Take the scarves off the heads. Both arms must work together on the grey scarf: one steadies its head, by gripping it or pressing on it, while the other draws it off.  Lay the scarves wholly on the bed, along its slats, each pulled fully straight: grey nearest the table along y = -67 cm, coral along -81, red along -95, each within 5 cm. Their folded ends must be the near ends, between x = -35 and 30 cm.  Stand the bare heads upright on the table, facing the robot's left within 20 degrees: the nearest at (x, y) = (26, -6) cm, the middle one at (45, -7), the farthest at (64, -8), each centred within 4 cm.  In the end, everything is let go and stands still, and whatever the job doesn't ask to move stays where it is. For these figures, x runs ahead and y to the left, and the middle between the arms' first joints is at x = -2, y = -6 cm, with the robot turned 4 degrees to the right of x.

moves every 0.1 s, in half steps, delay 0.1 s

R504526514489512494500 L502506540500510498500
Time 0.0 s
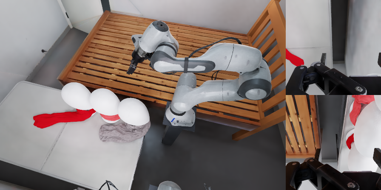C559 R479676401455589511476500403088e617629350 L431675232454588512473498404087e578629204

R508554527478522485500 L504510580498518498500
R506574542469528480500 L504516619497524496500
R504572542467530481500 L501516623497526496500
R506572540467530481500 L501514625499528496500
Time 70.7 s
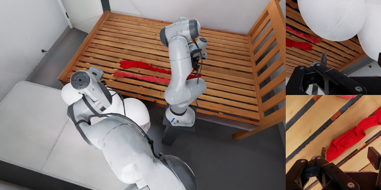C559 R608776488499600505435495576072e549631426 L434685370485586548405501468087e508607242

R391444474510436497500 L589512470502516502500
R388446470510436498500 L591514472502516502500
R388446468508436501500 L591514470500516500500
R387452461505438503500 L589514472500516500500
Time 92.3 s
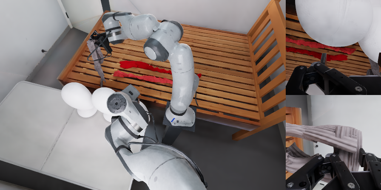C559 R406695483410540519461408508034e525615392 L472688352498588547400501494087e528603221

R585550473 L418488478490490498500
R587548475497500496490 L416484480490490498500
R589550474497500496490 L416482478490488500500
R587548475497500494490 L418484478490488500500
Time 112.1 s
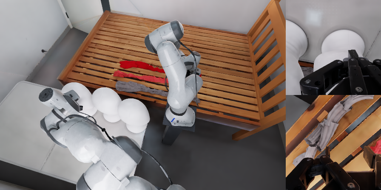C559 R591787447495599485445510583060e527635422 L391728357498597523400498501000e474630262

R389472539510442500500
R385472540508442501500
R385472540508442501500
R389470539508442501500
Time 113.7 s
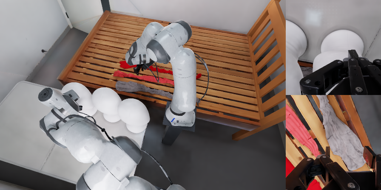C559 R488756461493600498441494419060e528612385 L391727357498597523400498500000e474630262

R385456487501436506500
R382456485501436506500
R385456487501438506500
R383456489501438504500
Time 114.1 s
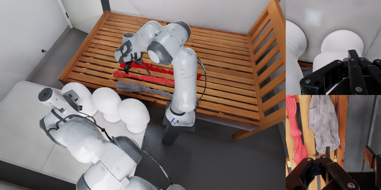C559 R466747457491599495481493402060e527612383 L391727357498597523400498500000e474630262

R381456488501438504500
R383456489501438504500
R383456489501438506500
R385460475499438506500
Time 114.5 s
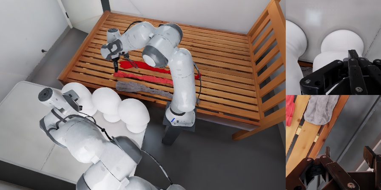C559 R441737454491599492528495404060e520616383 L391727357498597523400498500000e474630262

R387466461497438507500
R393474437495440507500e470524513
R398478428495442509500e471524510
R402480426495444509500
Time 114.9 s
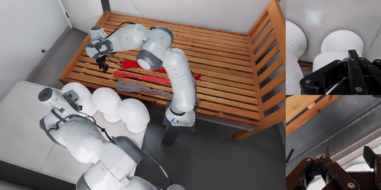C559 R416730440491598485573496431060e512622384 L391727357498597523400498500000e474630262

R399480424495444509500
R397480421495444509500
R398478425495444509500
R409482431495448507500
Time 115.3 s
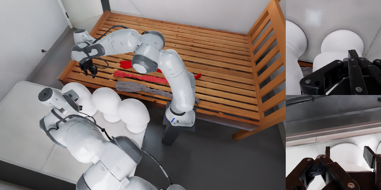C559 R398726425492598480593499463060e505627384 L391727357498597523400498500000e474630262

R416488438495454507500
R453512455497474505500
R483532468498492502500
R502526488
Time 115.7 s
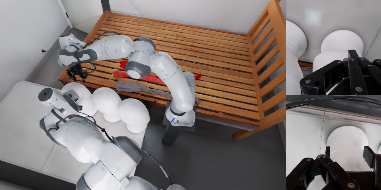C559 R385728412496597475599502489060e497636385 L391727357498597523400498500000e474630262

R497506494
R498492500
R500496500
hold
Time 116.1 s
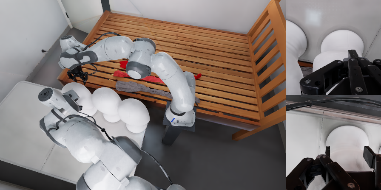C559 R385728412495597476599502489060e497636384 L391727357498597523400498500000e474630262

hold
hold
hold
hold
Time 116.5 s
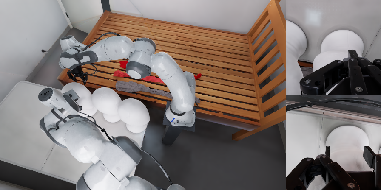C559 R385728412495597475599503489060e497636384 L391727357498597523400498500000e474631262

R500500488500500500486 L498500514
R502500473500502500486 L496500529
R505500469502502500489 L495500533
R506498473 L494500527
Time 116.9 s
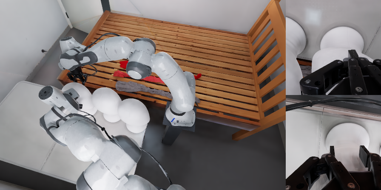C559 R385728408494597475599503488045e498635383 L391728362498597523400498500000e473633263

R506498485 L494498517
R507498481 L495498521502502500500
R505494479 L499492520
R507488479 L499488518
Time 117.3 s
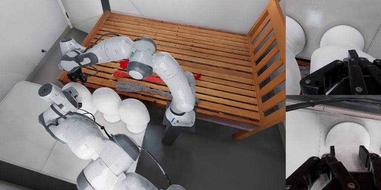C559 R385728408493597477599504487045e499633382 L390728362500598521400500501000e472635265

R500484472 L494482513
R495484466 L489478508
R488486459 L484478500
R485492458 L484484500
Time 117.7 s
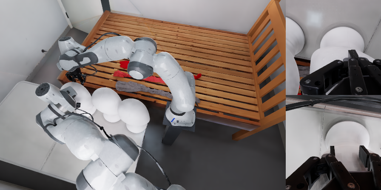C559 R384725406493597477599504487045e499633381 L388726360500598520400499501000e471635264

R483498456 L484490498
R481500454 L481492495
R482500450495502497500 L478492491504502501500
R484498448495504497500 L476492489505504503500
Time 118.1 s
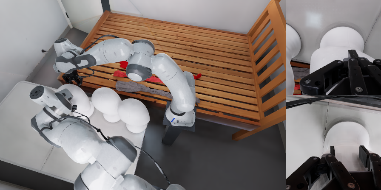C559 R379725401493597477599504486045e496635380 L383725355499598520400499501000e470635262

R494498446497514496500 L472492488505516505500
R500498445498524498500 L465492485505526505500
R509498440498530500500 L459492482507532505500
R515498439496534501500 L457494482507536507500
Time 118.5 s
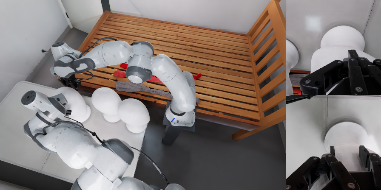C559 R378725395491597478596503473045e497634377 L376724348499598521401496515000e467636260

R521498436498538498500 L459496486507540509500
R522500434498542500500 L464496487505542507500
R526498429498544500500 L466496489507546507500
R529496425498546500500 L468494491509548507500
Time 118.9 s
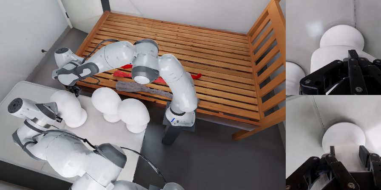C559 R382725383484597482581502442045e504626369 L365724340501597523413489548000e461640256

R529496423500548500500 L477496493509548507500
R529498423500548502500 L481496495509548505500
R527498423500546502500 L488496500509546503500
R525494423500544502500 L494496501510546502500
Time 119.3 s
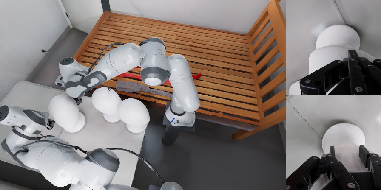C559 R389725369479597488556501417045e512619362 L358724335504596527435482574000e456645253

R523494424502542502500 L502498500510544502500
R521494426501540504500 L508498499508540501500
R516494433501534504500 L512498500508536499500
R513492439501530504500 L516496500508532499500
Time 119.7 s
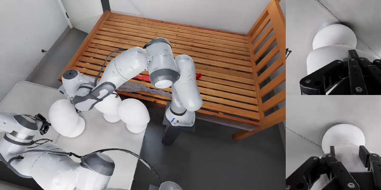C559 R394726356477597494533501405045e518616357 L356724332508595529457477587000e453649250

R511490442503526504500 L520498497508528497500
R512492446503522504500 L523498494506524497500
R508494458501516504500 L528500496504518497500
R505496465501510504500 L528502496504512497500
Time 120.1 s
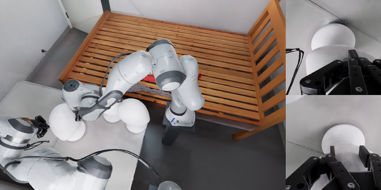C559 R399726344477597499514502401045e521614353 L357724328513594531474473593000e452649248

R502498473 L527504494503506495500
R500500476 L527508494
R494502489 L523508503
R491502495 L520506509
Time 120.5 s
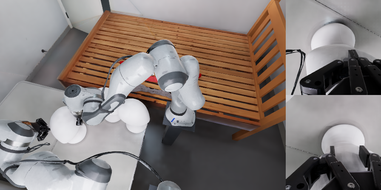C559 R401727340477597500512503401045e522614352 L358726325514594531476473593000e452647245

R490500498 L518506511
R489500496e495502507 L518508511
R491500495e495502507 L518506511
R491496495 L518506509
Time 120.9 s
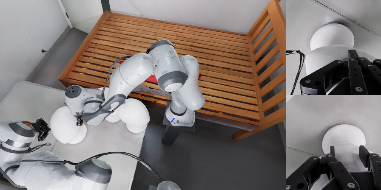C559 R401728341477597500512503401045e522614353 L359726325514594532476472593000e452646245

R491494493 L518504509
R491494493 L518504509
R491494495 L518502511
R491494495 L516502512
R491494495 L516502512
R491494495 L516502512
R491494495 L516502512
R491494495 L516502512
R491494495 L516502512
R491494495 L516502512
R491494495 L516502512
R515492504 L494496499499500496500
R539492514498496502500 L472490488499498494500
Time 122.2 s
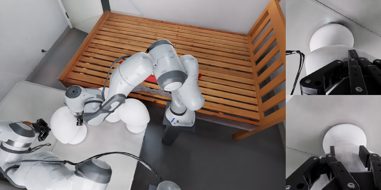C559 R401728341476597500512503401045e522614354 L359726325514594531475473593000e452647245

R540484526497478490500 L491452481496478484500
R521476533493460481500 L529420479490462475500
R499470531490454477500 L563400486488460474500
R498474525491454479500 L562410484488458474500
